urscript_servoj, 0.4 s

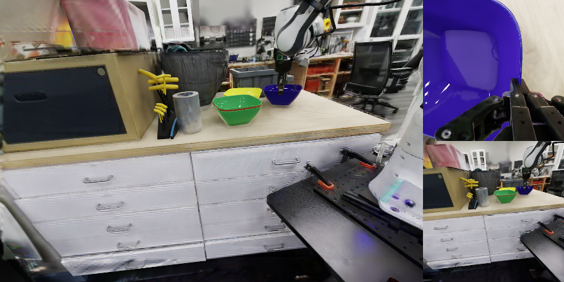R joints -3 7 -4 -131 -20 149 -34, 567 -102 90, 19 -22 -96, -63 72 -29, 3. Camera -96 573 308, 82 -33 -47, -42 -91 -8
servoj([-0.0599, 0.1175, -0.0762, -2.2905, -0.3482, 2.5930, -0.5925])
rq_move(247)

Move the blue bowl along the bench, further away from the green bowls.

servoj([-0.0626, 0.0850, -0.0693, -2.2731, -0.3204, 2.5489, -0.6235])
rq_move(254)
